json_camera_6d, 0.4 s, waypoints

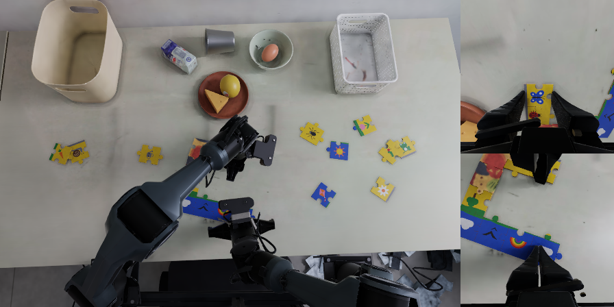R 23 170 801, -6 -19 98, 99 -11 4, 0. L 18 6 839, -1 21 98, -23 95 -21, 52. Camera 834, 0 -21 -98
{"right": {"position": [0.023, 0.170, 0.801], "rotation": [-0.100, -0.977, -0.191, 0.993, -0.110, 0.043], "gripper": 0.000}, "left": {"position": [0.018, 0.006, 0.839], "rotation": [0.973, 0.226, -0.041, -0.229, 0.951, -0.208], "gripper": 0.052}}

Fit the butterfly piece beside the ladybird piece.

{"right": {"position": [0.027, 0.171, 0.805], "rotation": [-0.100, -0.979, -0.179, 0.994, -0.106, 0.024], "gripper": 0.000}, "left": {"position": [0.018, 0.006, 0.839], "rotation": [0.974, 0.221, -0.041, -0.225, 0.952, -0.207], "gripper": 0.067}}
